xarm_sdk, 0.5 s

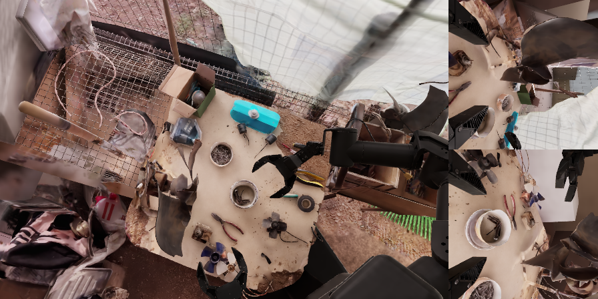R 372 -12 110, -6 86 -51, 100 6 -2, 108. L 264 232 191, 96 -12 -26, -12 -99 0, 108. Camera 344 137 1088, 21 -11 -97, -50 -86 -1
right.set_servo_cartesian([371.7, -12.0, 110.0, -178.1, -59.4, 91.9])
right.set_gripper_position(850)
left.set_servo_cartesian([264.0, 232.3, 191.2, -179.2, -74.8, -7.8])
left.set_gripper_position(850)

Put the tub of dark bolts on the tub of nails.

right.set_servo_cartesian([368.5, 24.5, 82.8, -179.2, -58.5, 93.3])
